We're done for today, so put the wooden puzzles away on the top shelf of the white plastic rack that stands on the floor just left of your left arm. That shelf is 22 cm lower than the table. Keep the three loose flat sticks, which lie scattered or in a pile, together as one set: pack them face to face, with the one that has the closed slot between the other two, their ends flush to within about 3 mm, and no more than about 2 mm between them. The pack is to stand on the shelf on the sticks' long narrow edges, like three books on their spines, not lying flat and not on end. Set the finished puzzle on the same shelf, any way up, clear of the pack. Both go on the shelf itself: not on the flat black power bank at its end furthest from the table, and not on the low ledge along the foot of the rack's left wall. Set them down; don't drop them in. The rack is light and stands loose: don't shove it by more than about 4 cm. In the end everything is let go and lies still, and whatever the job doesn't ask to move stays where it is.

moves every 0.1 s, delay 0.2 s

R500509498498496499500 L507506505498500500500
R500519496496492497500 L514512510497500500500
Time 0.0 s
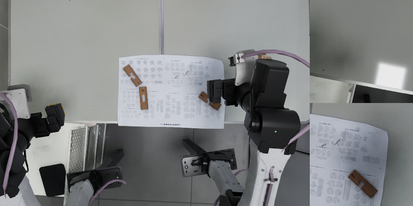C587 R552674277494590544599500513094 L422671258493586550599500514094

R500537493492484495492 L528526519493500499495
R500547491491477493492 L535536527490499499495
R500558487489470491488 L544545527487497499492
R499562485489465491492 L548550525487495499494
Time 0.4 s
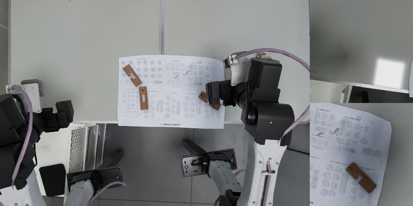C587 R553684276493593536598499521088 L429676262496589546600500509091

R499564485488463490488 L552552518487494499492
R500564485488462490491 L553553513487493500494
R502559487488465490490 L555554507487493500491
R502554488488468490494 L556554503487494500494
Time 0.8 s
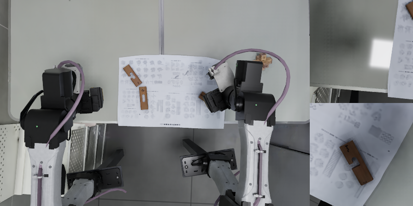C587 R552703272492598520588497547075 L445690269499594533600499505081

R501541491491474492495 L557554500487494500492
R501531493493479493500 L557554499488494499494
R502522496495484495500 L552549499489494499493
R502517497496487496500 L547544497489495499500
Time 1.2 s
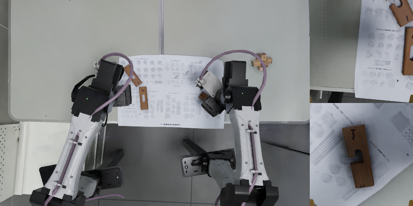C587 R553723267497600504568499573063 L468711271499599515600500505069

R501510498498491497500 L538533498492496498500
R500505499499494498500 L533522501495496497500
R500502500500496498500 L527511504498497496500
R500502500500497499500 L523506507500497496500
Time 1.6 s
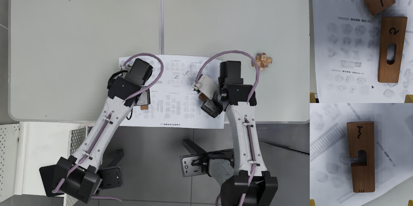C587 R553728266499600500561501580063 L481727268496600501600504507064

R499502500500497499500 L518501507501498496500
R499502500500497499500 L513498507502498497500
L511496507502499497500
L510496507502499497500
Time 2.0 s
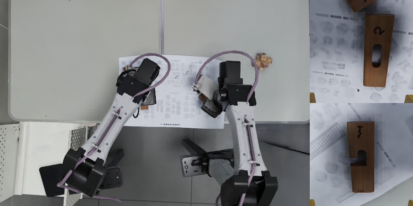C587 R553728266499600500559500581063 L485730268497600498600504508064

L510496506502500497500
L509497506502500497500
L508497504
L505498503
